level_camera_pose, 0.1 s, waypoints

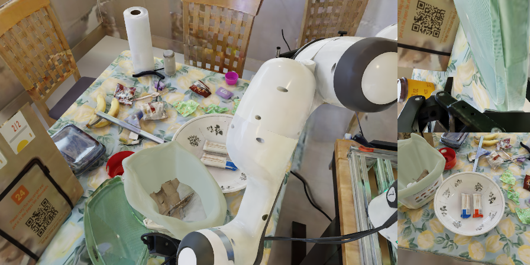R -181 775 222, -73 56 38, 63 77 7, 86. Camera 902, 0 76 65, 100 0 0
R455694305427556538563577507086

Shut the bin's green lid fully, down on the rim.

R455694305427556539563577506085
